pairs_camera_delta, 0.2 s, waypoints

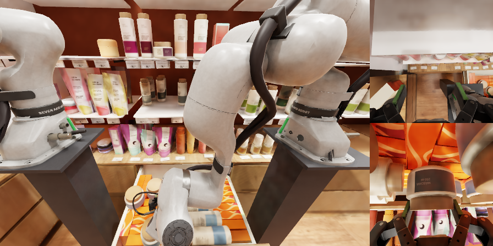R -91 336 603, -22 26 94, -96 12 -26, 76. L -699 -354 432, -1 55 84, 100 -2 3, 91. Camera 851, 1 -89 -46

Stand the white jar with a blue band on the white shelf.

R: position x=+15 y=-75 z=-27 rotation rx=+0.4 ry=+0.3 rz=+0.2 grip=-41 | L: grip=+1
